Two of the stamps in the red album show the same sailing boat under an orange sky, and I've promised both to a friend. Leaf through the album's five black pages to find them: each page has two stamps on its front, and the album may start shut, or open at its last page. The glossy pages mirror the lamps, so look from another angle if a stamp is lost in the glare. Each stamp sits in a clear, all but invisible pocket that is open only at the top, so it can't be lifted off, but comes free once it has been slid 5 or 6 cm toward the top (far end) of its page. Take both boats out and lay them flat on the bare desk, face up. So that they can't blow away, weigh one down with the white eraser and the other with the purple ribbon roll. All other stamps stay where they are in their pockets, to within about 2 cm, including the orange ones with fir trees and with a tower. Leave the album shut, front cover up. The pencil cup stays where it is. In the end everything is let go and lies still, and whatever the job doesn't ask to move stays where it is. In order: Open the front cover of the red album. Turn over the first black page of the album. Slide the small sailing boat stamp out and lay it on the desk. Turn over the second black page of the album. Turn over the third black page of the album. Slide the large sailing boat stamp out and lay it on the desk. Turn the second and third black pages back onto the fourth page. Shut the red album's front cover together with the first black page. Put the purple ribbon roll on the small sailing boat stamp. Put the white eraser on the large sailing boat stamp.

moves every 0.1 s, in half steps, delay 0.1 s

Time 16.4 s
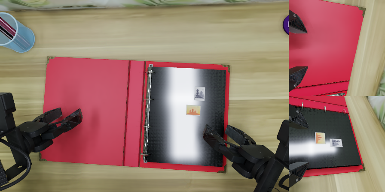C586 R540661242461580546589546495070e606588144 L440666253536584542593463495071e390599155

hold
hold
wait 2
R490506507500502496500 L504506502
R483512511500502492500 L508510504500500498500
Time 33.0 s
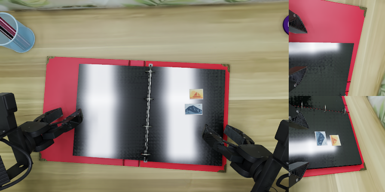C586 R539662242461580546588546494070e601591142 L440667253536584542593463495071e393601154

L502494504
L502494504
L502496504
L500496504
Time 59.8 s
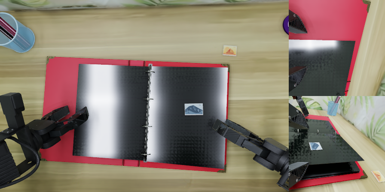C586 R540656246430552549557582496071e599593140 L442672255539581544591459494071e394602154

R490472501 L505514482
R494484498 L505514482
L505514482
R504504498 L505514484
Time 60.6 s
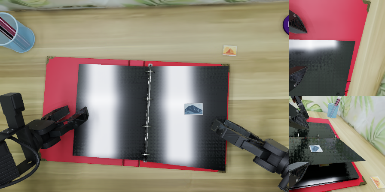C586 R539653246430552549557582496071e600592140 L442672255539581544591459494071e394602154

L505514482
L505514484
L505514484
R486474501 L510474491496500496500
R470444502 L514436501496500494500
R448420503502498498500 L522410539501500486500
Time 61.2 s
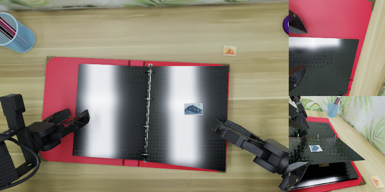C586 R536649246430553548558581495071e600592140 L444667253542581541590456496071e394603156

R442420503502498494500 L531412556503500480500
R434420506501498490500 L534420560501500478500
R428422506501498488500 L536422558501500478500
R420424507502498492500 L535422556499500478500
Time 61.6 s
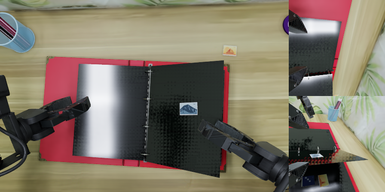C586 R523633247436560548566575493071e600594144 L453648265556572541580441496071e392604168

R414430505504498494500 L537420556499500478500
R418442505504498494500 L535430550501500482500
R420448505502496496500 L534442540501500486500
R434458506 L530454530499500488500
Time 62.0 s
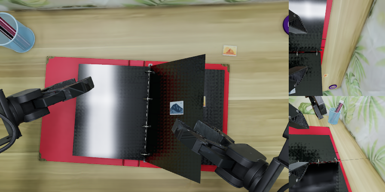C586 R511625247440564547570571493071e598601152 L460635273564565540573432496071e391604177

R432464506502498500500 L543462517500500494500
R430470504e441556550 L559470509
R428468502502496502500 L568470500
R432474506 L568470500
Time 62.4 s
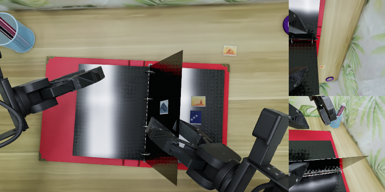C586 R499620248440565547571570494071e589610162 L469629275565564541572430497071e392605183

R432480508 L570468500
R436484504 L568468500
R438488502 L568466500
R440496504 L570466500
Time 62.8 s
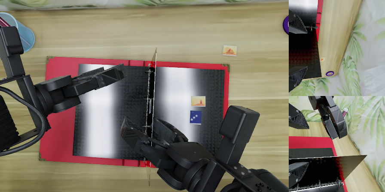C586 R486618249440565547571570495071e578616169 L483622276565565541572430497071e398608189

R442496503 L570466498
R492486500 L528484500
R542474497e559480512 L488500501
R554478501e571476508 L472508504
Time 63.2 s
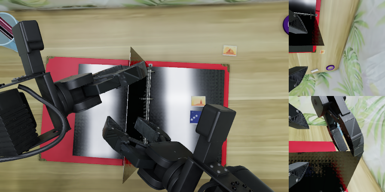C586 R487616249439565546571570494071e578616171 L487620276566564541571430495071e399609191

R552478501 L458520499
R556474497 L442528495
R556478501 L438532496
R550494499502502496500 L441536491
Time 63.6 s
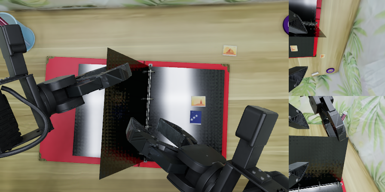C586 R497612249440565547571570495071e590611170 L477624275566563540571429495071e395606186

R550506499 L441542488
R548512495500500496500e552460473 L439546488
R548526497500502492500e544462469 L443548483
R544536497500500492500 L447552477
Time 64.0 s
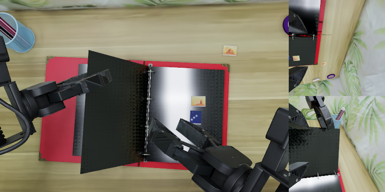C586 R506615248442566547574567495071e598604165 L466632273566563541571430495071e391604178

R542544495498500492500 L446554475
R546546497497502490500 L451556477e495494458
R544544495500500492500 L455560477e500496462
R544544495500500492500e504482462 L456562473
